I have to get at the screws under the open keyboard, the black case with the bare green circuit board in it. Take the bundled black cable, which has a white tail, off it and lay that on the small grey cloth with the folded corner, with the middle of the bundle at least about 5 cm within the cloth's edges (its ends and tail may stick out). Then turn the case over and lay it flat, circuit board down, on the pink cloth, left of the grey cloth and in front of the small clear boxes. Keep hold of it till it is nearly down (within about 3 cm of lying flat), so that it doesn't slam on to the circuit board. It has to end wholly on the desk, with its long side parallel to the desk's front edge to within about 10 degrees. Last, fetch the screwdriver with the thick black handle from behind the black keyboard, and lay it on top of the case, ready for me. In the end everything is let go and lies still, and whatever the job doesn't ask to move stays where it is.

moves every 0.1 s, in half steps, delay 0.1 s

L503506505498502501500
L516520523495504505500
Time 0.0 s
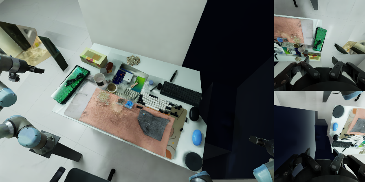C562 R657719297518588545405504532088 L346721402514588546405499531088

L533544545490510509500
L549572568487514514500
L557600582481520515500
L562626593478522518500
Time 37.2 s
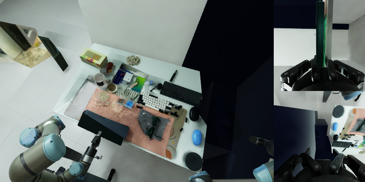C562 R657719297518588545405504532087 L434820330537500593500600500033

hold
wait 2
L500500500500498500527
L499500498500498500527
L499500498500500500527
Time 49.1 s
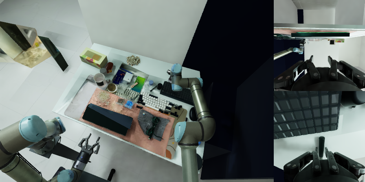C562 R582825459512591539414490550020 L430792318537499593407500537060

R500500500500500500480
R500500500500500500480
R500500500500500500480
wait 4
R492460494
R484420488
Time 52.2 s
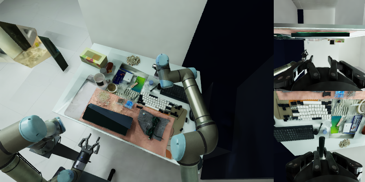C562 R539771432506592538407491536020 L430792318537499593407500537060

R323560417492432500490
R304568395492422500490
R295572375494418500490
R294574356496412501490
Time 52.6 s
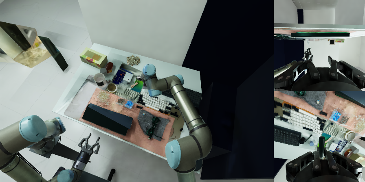C562 R510782418492594533400492498020 L430792318537499593407500537060

R298572341499410502490
R309568327501410504490
R326564321501414504490
R347558322503420505490
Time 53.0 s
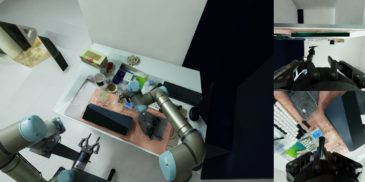C562 R471796385473594521421491440020 L430792318537499593407500537060

R367550328503426505490
R390542343504434507490
R414534366503446505490
R440524398502460506490
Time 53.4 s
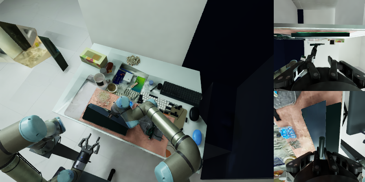C562 R450805356463592509453490412020 L430792318537499593407500537060

R464512435501476504490
R484504471501488502490
R495500489
hold
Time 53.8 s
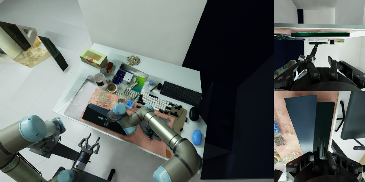C562 R445807348461592506463490408020 L430792318537499593407500537060

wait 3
R499504498
R500510500
R500514500
R502518499
R501520498
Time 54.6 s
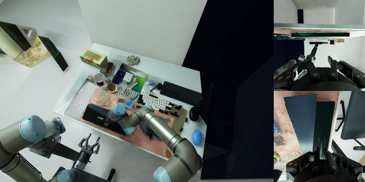C562 R445808348460592506463490408020 L430792318537499593407500537060

R501518498
R500516500
R502516499
R500514500
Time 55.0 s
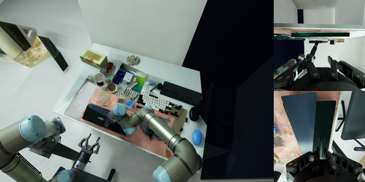C562 R445809348461592506463490408020 L430792318537499593407500537060

R500512500
R500512500
R500512500
R502512499
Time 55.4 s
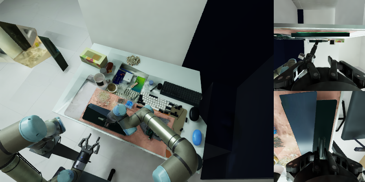C562 R445811348461592506463490408020 L430792318537499593407500537060

R501512498
R501512498
R500512500
R500514500
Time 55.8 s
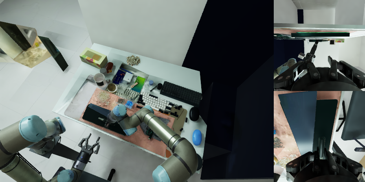C562 R445812348460592506463490408020 L430792318537499593407500537060

R500512500
R500510500
R502512499
R502510499
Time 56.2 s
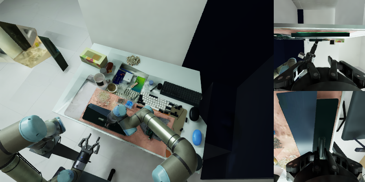C562 R445813348460592506463490408020 L430792318537499593407500537060

R501508498
R500506500
R500506500
R500506500
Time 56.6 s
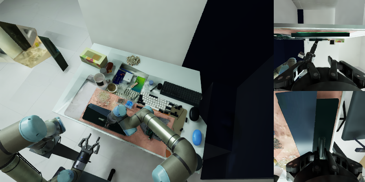C562 R445813348461592506463490408020 L430792318537499593407500537060

hold
hold
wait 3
R500500500501500502525
R500498500501500502525
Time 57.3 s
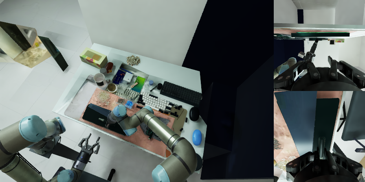C562 R445814348461592506463490408020 L430792318537499593407500537060

R500498500500500500525
R500496500500500500516
R500460500
R499426498
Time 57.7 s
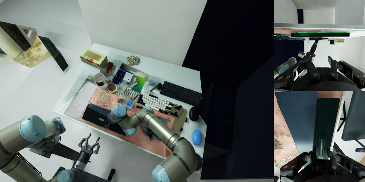C562 R445813348460592506463490408045 L430792318537499593407500537060

R519390493
R536378488
R563380479
R572388477
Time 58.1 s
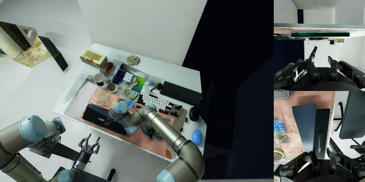C562 R449795346460592506463490408045 L430792318537499593407500537060

R551432482
R521470492
hold
hold
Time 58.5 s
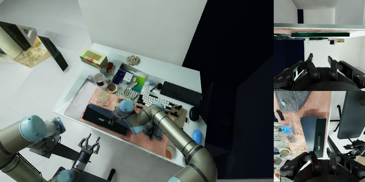C562 R457784344460591506463490408045 L430792318537499593407500537060

hold
hold
hold
hold
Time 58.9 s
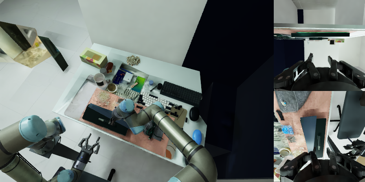C562 R457784344460591506463490408045 L430792318537499593407500537060

hold
hold
hold
hold
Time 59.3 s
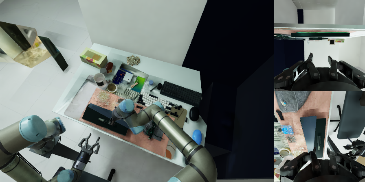C562 R457784344460591506463490408045 L430792318537499593407500537060

hold
hold
hold
hold
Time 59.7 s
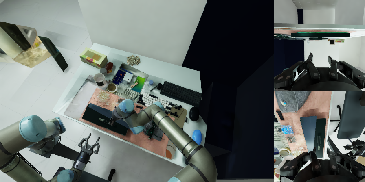C562 R457784344460591506463490408045 L430792318537499593407500537060

done
